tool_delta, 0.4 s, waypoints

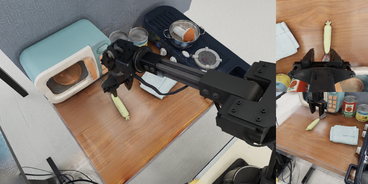R -45 467 254, -3 100 2, -84 -2 -54, 39. Camera 545, 1 89 46, 100 -1 0

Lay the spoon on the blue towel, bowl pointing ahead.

R507517533502502500501
